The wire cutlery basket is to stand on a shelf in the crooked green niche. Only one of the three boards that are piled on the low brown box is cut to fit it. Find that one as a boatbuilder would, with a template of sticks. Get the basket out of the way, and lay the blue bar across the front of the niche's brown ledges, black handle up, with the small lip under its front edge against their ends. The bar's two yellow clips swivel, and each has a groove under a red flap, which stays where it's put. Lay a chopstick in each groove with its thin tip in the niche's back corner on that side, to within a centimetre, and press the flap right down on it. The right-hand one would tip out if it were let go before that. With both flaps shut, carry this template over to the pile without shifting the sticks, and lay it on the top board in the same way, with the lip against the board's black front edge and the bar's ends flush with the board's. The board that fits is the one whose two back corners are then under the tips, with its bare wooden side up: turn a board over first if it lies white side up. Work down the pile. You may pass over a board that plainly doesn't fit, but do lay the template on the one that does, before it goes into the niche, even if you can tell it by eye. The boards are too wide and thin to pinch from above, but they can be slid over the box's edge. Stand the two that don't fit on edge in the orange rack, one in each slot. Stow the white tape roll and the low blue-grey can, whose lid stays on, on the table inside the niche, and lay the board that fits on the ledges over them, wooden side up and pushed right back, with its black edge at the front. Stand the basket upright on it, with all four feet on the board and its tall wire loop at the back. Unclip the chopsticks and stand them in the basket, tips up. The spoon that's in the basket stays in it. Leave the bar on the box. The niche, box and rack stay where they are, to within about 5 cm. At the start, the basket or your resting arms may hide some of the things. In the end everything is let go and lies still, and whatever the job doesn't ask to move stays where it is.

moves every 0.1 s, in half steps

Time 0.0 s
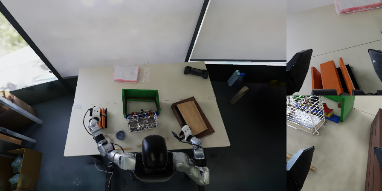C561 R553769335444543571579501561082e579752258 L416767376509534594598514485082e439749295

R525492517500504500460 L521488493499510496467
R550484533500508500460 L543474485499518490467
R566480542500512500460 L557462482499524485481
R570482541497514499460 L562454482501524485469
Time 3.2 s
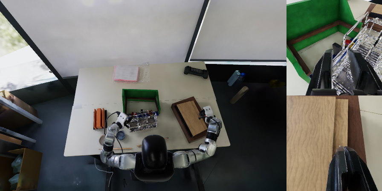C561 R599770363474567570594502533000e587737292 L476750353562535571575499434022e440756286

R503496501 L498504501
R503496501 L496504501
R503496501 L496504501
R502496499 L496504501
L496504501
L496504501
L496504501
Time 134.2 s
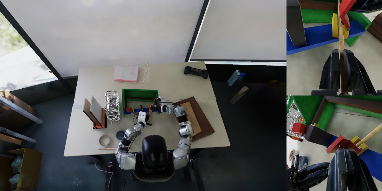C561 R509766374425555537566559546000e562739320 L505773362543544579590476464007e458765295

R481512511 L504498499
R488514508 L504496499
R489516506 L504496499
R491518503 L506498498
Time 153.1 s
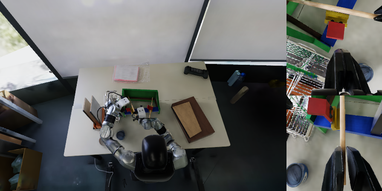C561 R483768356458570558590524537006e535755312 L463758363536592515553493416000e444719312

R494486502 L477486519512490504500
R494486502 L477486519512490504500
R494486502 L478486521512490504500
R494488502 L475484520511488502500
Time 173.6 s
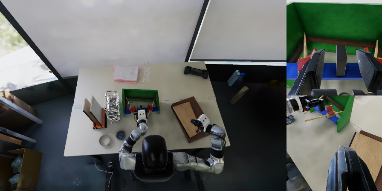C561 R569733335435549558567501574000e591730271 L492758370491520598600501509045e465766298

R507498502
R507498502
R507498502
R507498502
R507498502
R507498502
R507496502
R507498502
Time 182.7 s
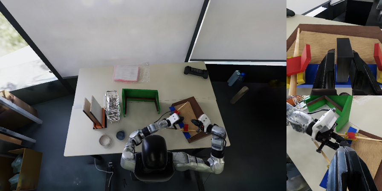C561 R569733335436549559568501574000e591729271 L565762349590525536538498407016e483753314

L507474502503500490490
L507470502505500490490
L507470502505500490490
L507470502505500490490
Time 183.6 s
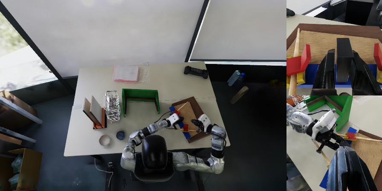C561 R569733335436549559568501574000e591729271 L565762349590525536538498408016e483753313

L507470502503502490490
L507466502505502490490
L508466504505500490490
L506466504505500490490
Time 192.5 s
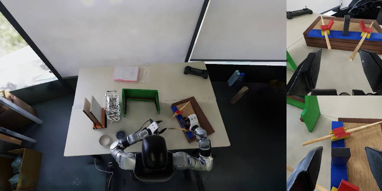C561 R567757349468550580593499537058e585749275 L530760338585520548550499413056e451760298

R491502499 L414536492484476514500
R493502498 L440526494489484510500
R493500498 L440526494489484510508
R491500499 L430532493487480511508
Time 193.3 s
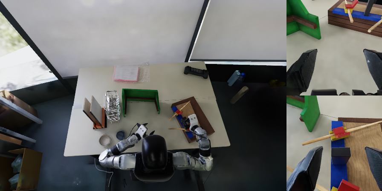C561 R567757349469551580593499537058e585749275 L507765335571532563568496426070e437753282

R493500498 L413536489483478512500
R494500500 L440524492490484508500
R494500500 L439522494490484508508
R494500500 L427526492489482510507
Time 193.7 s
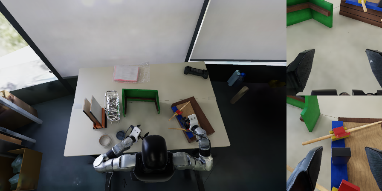C561 R567757349469551580593499537058e585749275 L496768334563537568575494434076e433746273

R494500500 L409534490486476514500
R494500500 L437522495491482510500
R494500500 L435522496491482510500e489446481
R494500500 L423528492487482511500e488436479
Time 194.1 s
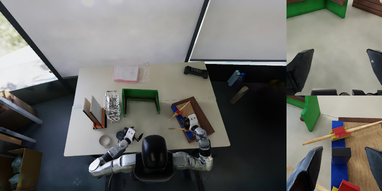C561 R567757349468551580593499537058e585749275 L485771332554543572582495443078e430737267

R496500499 L407534489485476512500
R496498499 L433522496491482510500
L431520497491484512500
L423526492488482513500
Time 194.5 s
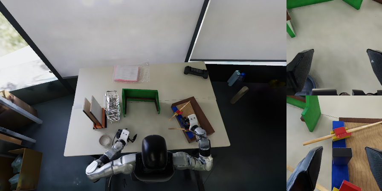C561 R566757349468551580593499538058e585749275 L474773330544548576588495452078e430729263

L411532487486478514500
L430522495491484510500
L439522494491486510500
L443524490488486508500
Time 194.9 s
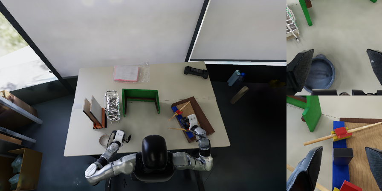C561 R566757349468550580593499538058e585749275 L464775330535552578592497460078e430726259

L444528486486486509500
L451526488488488508500
L455524488488490508500
L461524486487490507500
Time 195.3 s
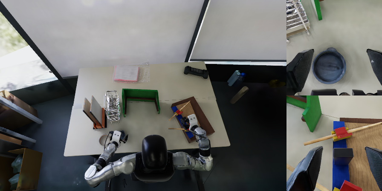C561 R566757349468550580593499538058e585749275 L458776329530554579594498465078e431725257

L463524486487492507500
L465526485487492507500
L465526485487492507500
L465526485487492507500
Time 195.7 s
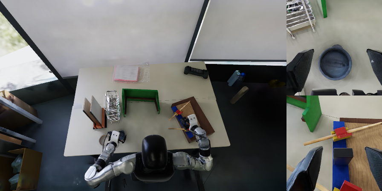C561 R566757349468550580593499538058e585749275 L455776329528555579595499468078e431725257

L471524485487492507500
L476522485489494504500
L480522486489496504500
L482522485489496504500
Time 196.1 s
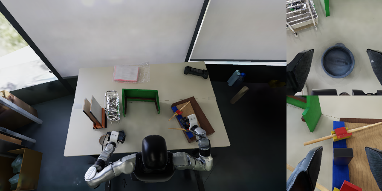C561 R566757349468550580593499538058e585749275 L454777329527555579595499469078e431725256

L483522487489496504500
L483522487489496504500
L485522486489496504500
L484522485489496504500
L484522485489498504500
L485522486489498504500
L483520487489496506500
L483522487489496506500
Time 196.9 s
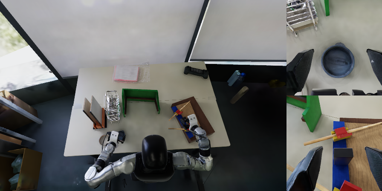C561 R566757349468550580593499538058e585749275 L454777329527555579595499469078e431725256

L485520486489496506500
L485522486489498504500
L486522486489498504500
L484522485489498504500
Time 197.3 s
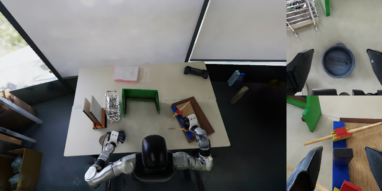C561 R566757349468550580593499538058e585749275 L454777329526555579595499469078e431725256

L484522485489496504500
L483522487489496504500
L483522487489496506500
L484522485489496504500
R497518510501500502500 L481536481486496507500
R494538519503500503500 L477548476484494508500
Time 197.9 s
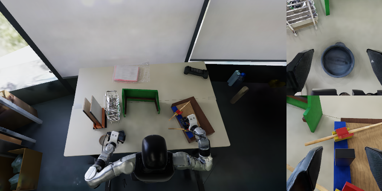C561 R565759350466549580592501538058e584750275 L454778329526556579595499469078e431725257

R497552527505500502500 L478560485484494508500
R499552526504500501500 L482562492486496507500
R500536519 L486556490486496507500
R501520508502500499460 L486558484483496506500
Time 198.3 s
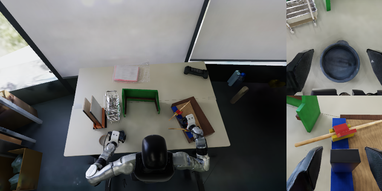C561 R565766354466547581593502538050e582753275 L454783331525556579595499470078e431730259

R501506504502498499460 L485558486485496505500
R501502502501500497460 L483556489486498507500
R502502499499500498469 L483548483486498507500
R502504499499500498469 L483544481486498507500
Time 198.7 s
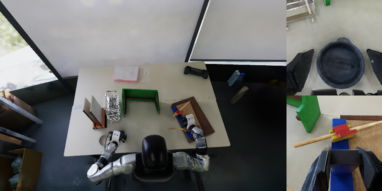C561 R564766354465546581592502538032e582753275 L454787332525557579596499471078e431734260

R500502500499500498469 L484540485487498507500
L485540488487498507500
L485542486486498507500
L482542485486498507500
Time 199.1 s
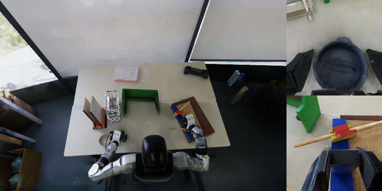C561 R564766354465546581592502538032e582753275 L455790333525557578596499470078e431737261

L481540483487498507500
L481534481487498507460
L483528481487498507460
L483522483487498507460
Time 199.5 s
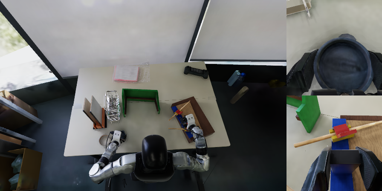C561 R564766354465546582592502538032e582753275 L455792334525557578596498470064e432739261

L481522483487498507460
L483522483487498507460
L483522481489498506490
L483522481489498506490
L483522481489498506490
L481522483489496506490
L481522483489496506490
L483522481489498506490
L483522481487498507490
L483522483487498507490
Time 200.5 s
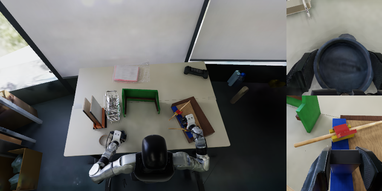C561 R564766354465546581592501539032e582753275 L455792334525557578595498470064e432739261

L483522483487498507490
L481522483489498506490
L481522481489498506490
L481522481489498506490
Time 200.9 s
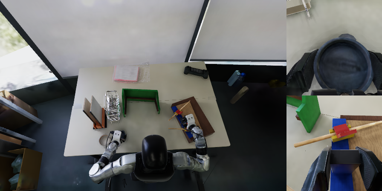C561 R564766354465547581592501539032e582753275 L455792334525557578595499470064e432739262

L481522481489496506490
L481522481489496506490
L481522481489496506490
L483522481489498506490
L483522483489498506490
L483522483487498507490
L481522483487498507490
L483522481489498506490
L483522481489498506490
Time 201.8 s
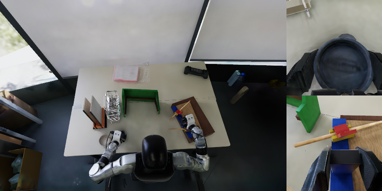C561 R564766354465547581592501539032e582753275 L455792334525557578595499470064e432739262

L481522483489496506490
L481522483489496506490
L483522481487498507490
R499474498 L486496486489498506490
R499446498 L490472489489498506490
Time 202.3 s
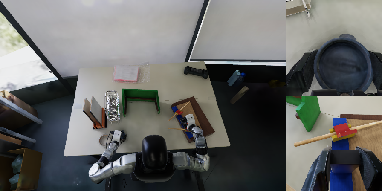C561 R565766353466549580592502538032e583752276 L455790333525558577595499470064e431738262

R509430501 L510468511495496504490
R512420510509500501490 L530480532499496504490
R509426514513500502490 L532500529498496505490
R532448518510502503490 L533518520493496505490
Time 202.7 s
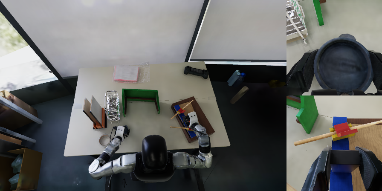C561 R568758353468552579593502536032e585748279 L462782341525552582596501470064e431739267

R557464522510506503490 L534522524493496505490
R574468529511510502490 L541522530496496506490
R582468532515510499490 L541528530493496509490
R579468531515508499490 L539530533493496509490
